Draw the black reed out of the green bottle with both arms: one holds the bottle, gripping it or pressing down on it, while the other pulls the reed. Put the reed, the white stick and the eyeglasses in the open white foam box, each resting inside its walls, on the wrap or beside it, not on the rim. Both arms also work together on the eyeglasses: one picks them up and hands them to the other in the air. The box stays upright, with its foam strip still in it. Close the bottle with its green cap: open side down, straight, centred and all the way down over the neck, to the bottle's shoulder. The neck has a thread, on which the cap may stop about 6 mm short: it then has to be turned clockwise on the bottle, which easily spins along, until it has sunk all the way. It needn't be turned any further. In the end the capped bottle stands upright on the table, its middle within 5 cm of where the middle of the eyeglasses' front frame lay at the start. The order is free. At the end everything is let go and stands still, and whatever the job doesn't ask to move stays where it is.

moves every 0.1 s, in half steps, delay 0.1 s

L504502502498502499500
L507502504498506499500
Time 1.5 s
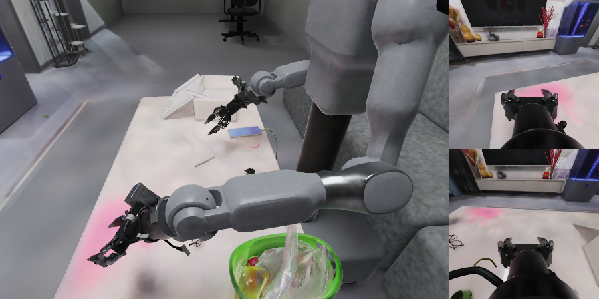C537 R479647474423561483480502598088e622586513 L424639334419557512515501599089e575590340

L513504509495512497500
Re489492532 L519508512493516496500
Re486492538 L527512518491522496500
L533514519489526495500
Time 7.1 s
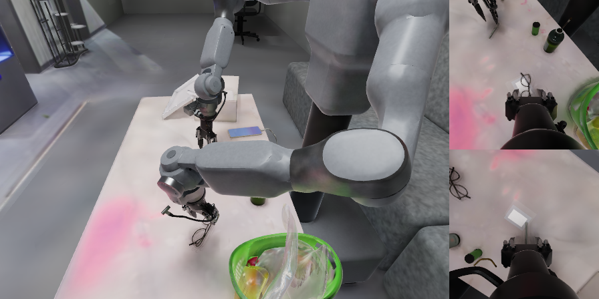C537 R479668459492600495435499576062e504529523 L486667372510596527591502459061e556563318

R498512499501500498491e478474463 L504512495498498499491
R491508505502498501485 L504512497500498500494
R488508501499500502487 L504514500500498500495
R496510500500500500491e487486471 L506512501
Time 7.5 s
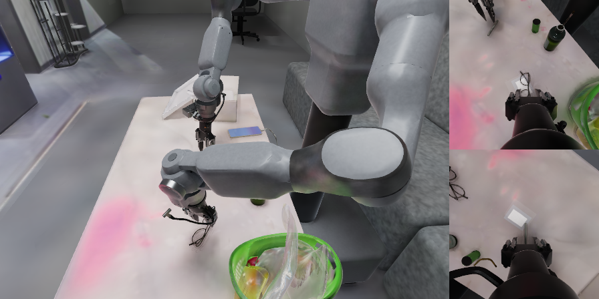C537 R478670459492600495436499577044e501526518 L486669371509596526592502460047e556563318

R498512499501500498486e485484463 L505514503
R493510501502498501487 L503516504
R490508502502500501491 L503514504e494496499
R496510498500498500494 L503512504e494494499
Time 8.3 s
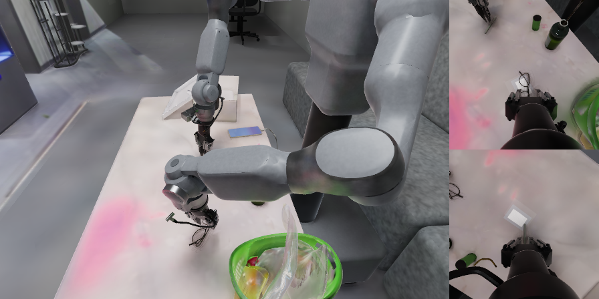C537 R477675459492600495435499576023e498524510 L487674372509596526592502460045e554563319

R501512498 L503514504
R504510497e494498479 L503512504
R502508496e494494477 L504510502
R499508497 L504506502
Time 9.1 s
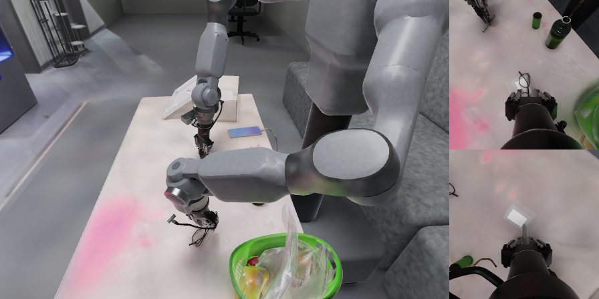C537 R476678459492600495436499577023e497525506 L487676373509596526592502460041e554564320

R501510498
R503510499
R500500500
hold
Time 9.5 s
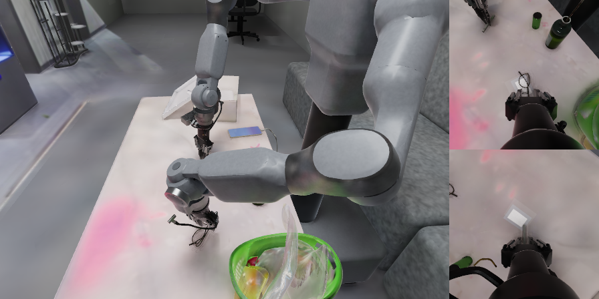C537 R476679459492600495436499577022e497526506 L487676373509596526592502460041e554564320

R500498500
hold
L500504500500500500495
R503504499 L501510503500500500495
R503506499500500500495 L503514504500500500492
R503510499500500500495 L503512504500500500492
R500508500500500500492 L500506500500500500492
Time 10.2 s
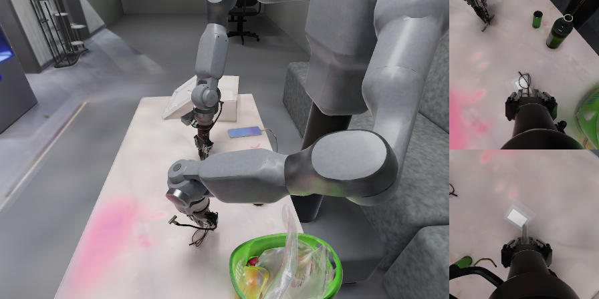C537 R476679459492600495436499576020e497526506 L488678374509596526592502460034e554565320

R499506502500500500492 L500502500500500500492
R498504504500500500493 L501502498500500500492
R497504505502500501495 L501502498500500500492
R500504504502500501495 L501500498500500500492
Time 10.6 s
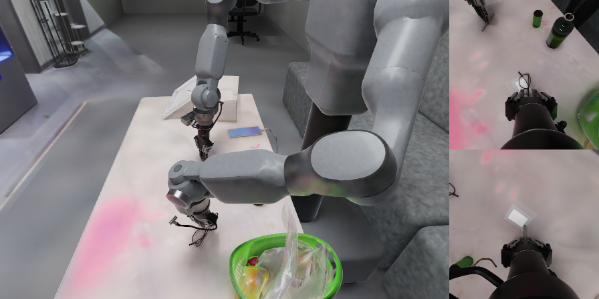C537 R476679458493600494436500576010e497526506 L488679374509596526592502460024e554565321

R502502501500500500495 L501500498500500500492
R502502501500500500495 L500500500500500500492
R502502501500500500495 L500500500500500500493
R502502501500500500495 L500500500500500500494
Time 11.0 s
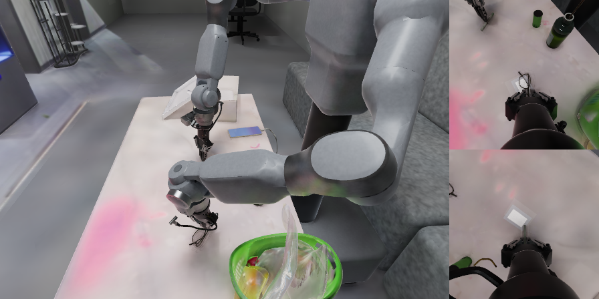C537 R476679459492600495436499577007e497526506 L488679374509596526592502460014e554565321

R502502501500500500506 L500500500500500500495
L500500500500500500495
L500500500500500500495
hold
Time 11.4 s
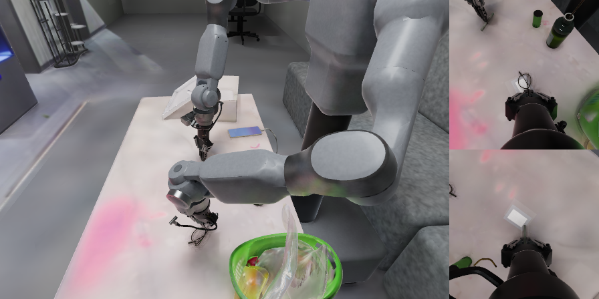C537 R476679459492600495436499577007e497526506 L488679374509596526592502460003e554565321

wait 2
L500500500500500500506
R502498501 L500504500
R502496501 L500506500
R502494501e497500492 L500506500
R500500500 L500500500
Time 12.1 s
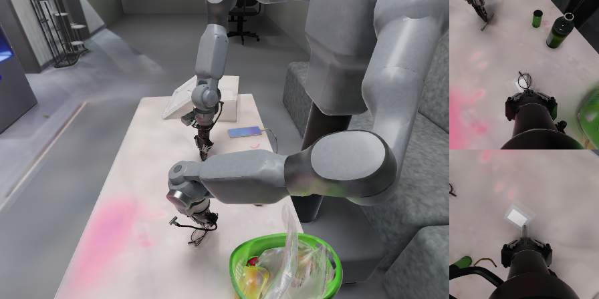C537 R476679460492600495436499577007e497526506 L488679374509596526592502460003e554565321

R500500500
hold
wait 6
R499490502 L500494500
R499482506 L500490500
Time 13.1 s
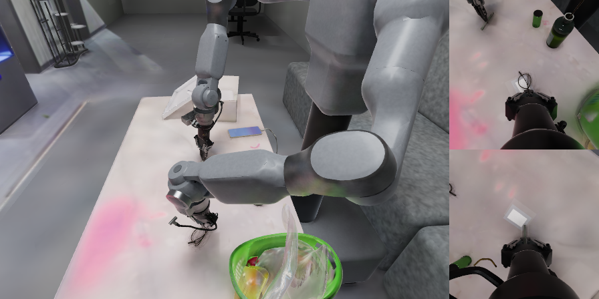C537 R476679460492600495436499577007e497525506 L488679374509596526592502460003e554565321

R499466515 L500478500
R504456524 L497466501
R502444537 L495452502
R504438546501502498500 L495444502
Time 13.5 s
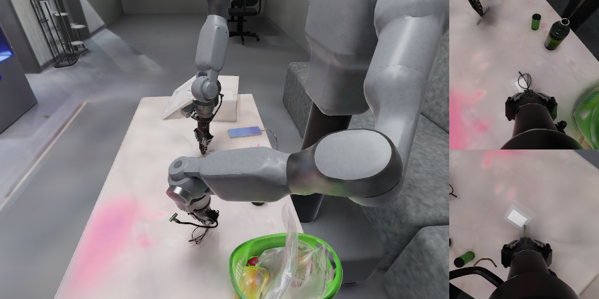C537 R476671463492600495436499577007e498518511 L488675374510596526592501460003e555564319

R505434563 L495436502
R508432571500504500500 L494430504
R507446572e525438544 L494440504
R507460563500504500500e523450531 L495454502
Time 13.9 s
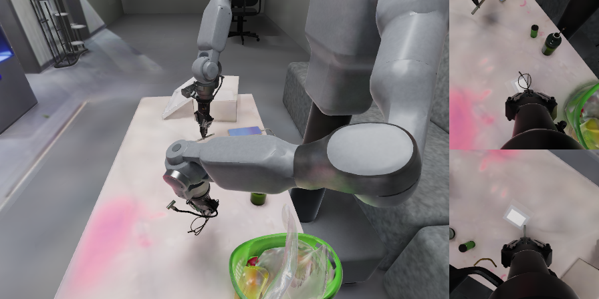C537 R476658476492600495438499578007e503506522 L488663374510596526592501460003e556559315

R503466562 L497460501
R504470564503504499500 L496466503e495474487
R505472567501506498500 L495470502e493472488
R502474568500506500500 L498474499
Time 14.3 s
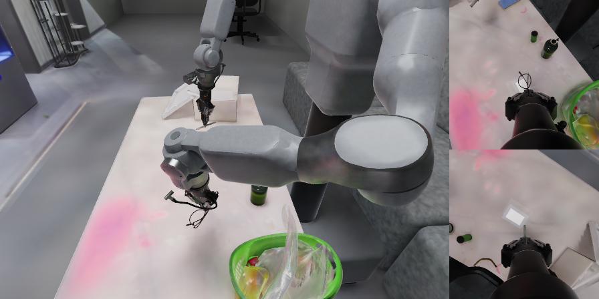C537 R477651489492600495440499580007e508497529 L488656374509596526592502460003e556556313

R502484546e513474509 L498484499
R505482540500502500500e512472504 L499490502
R502476555500502500500 L500488500
R502474572503506499500 L499486502e495480493
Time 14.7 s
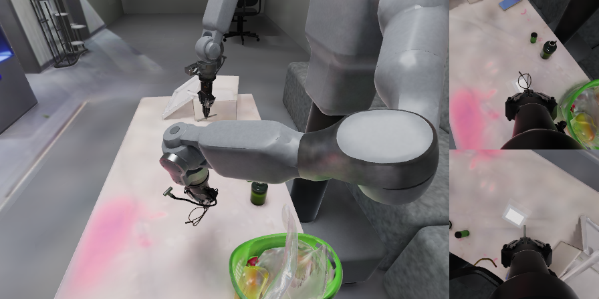C537 R478647498492600495442499581007e512492533 L488653374509596526592502460003e556554312

R501484543 L497490501e492480494
R499482542500504500500 L498496499
R502476559e523470511
R503472575502506501500e526466511
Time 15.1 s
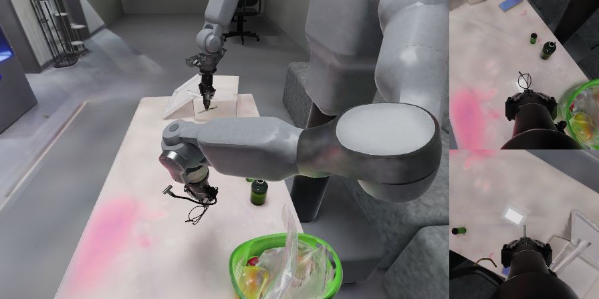C537 R478642510492600495445500583007e518488539 L488652374509596526592502460003e555551311

R498482546
R497484543502504501500
R500480558 Le493484496
R499476575502506501500 Le491482496
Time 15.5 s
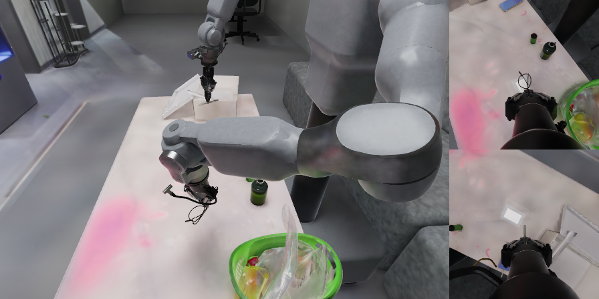C537 R479638521492600496447499585007e522483541 L488652374509596526592502460003e555551311

R498486546 L500500496
R497490547
R499488562501504498500
R497488579502506501500
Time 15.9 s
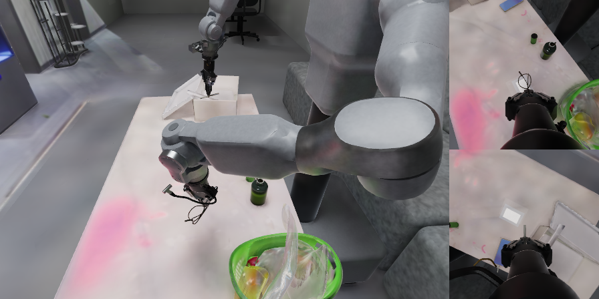C537 R479635531492600496449499586007e527481545 L488652374509596526592502460003e554549311

R494492575502504501500
R494498575
R491498578502504501500e531520533
R492504579e532528538 Le495486497
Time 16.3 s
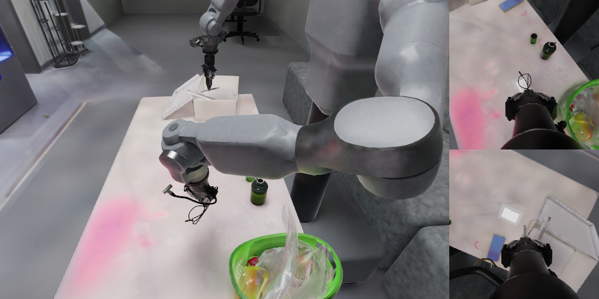C537 R479634546492600496451499587007e531482548 L488652374509596526592502460003e554549311

R490510575 Le493486496
R488510574502504501500
R493506550
R496508549e516526521
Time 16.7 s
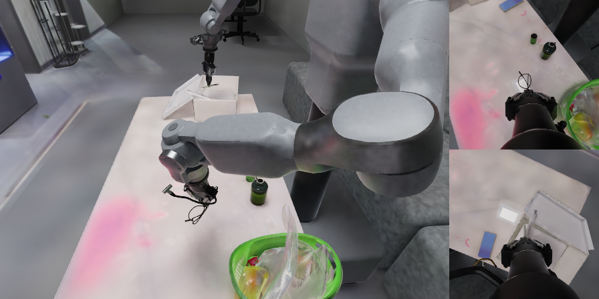C537 R477636560492600497453499588007e535487554 L488652374509596526592502460003e553547310

R496514563e519536525
R494518580500504500500
R491508549
R492514547
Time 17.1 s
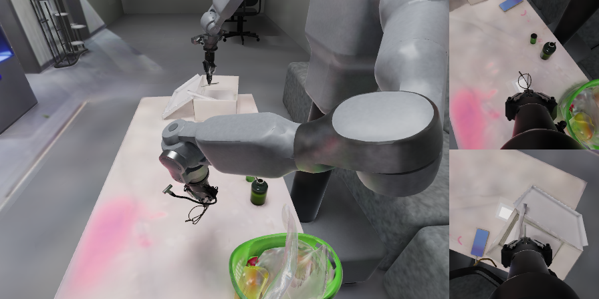C537 R477638571492600497454499589007e536493557 L488652374509596526592502460003e553547310

R493526555502502501500e498540508
R497528565e498542508
R496536558 Le495488497
R493548555 Le495488497
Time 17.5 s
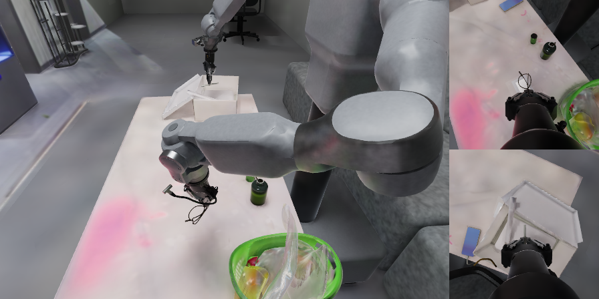C537 R476643581492600497454499589007e535500557 L488652374509596526592502460003e553547310

R496544545
R496544536
R494546526500502500500
R499544524
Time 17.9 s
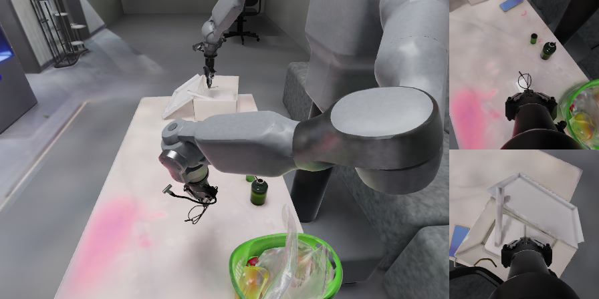C537 R476653589492600497455499589007e530510555 L488652374509596526592502460003e552546310

R498524517
R497520510
R494522504
R498524504
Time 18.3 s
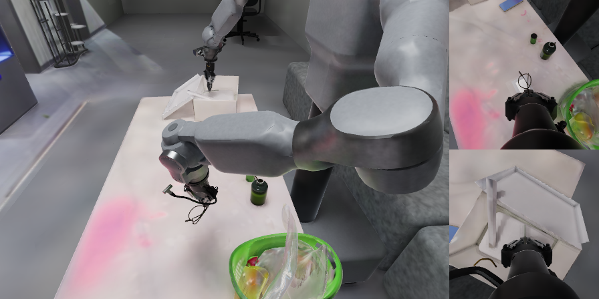C537 R476659591492600497455499589007e528517554 L488652374509596526592502460003e552546310

R497520505e502522501
R496516503e504518502
R498510504
R502510505
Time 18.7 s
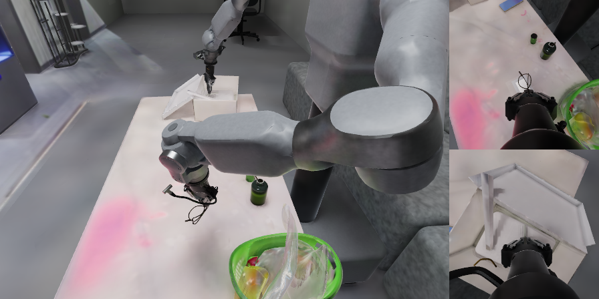C537 R475662592492600497455499589007e527521553 L488652374509596526592502460003e552546310

R499514502
R497516501 Le495490497
R497510501 Le495490497
R497504501
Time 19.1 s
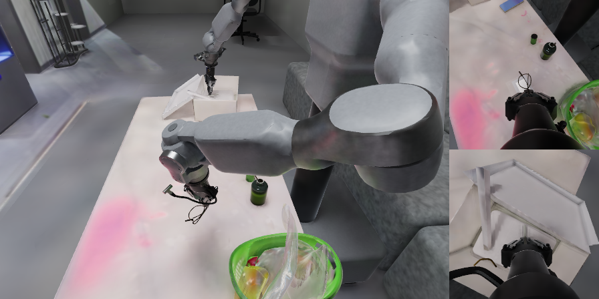C537 R476665593492600497455499589007e527524553 L488652374509596526592502460003e552545310

R496500498
R495500497
R496500498
R496500498
hold
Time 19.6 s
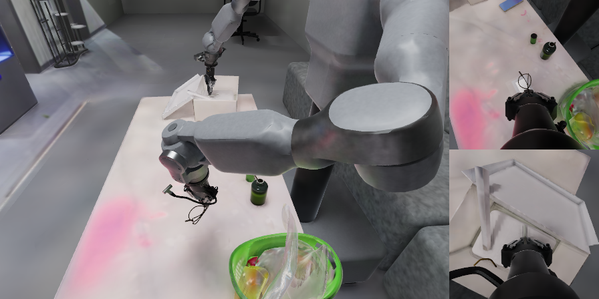C537 R476665593492600497455499589007e527524552 L488652374509596526592502460003e551544310

hold
R498500499500500500516
R500500500500500500516
R500500500500500500512
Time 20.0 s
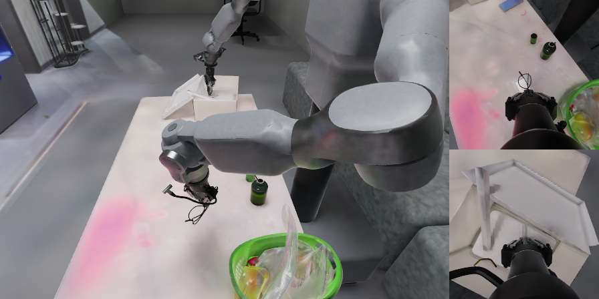C537 R475665593492600497455499589015e527525552 L488652374509596526592502460003e551544310

hold
hold
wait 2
R501492498
R501482498
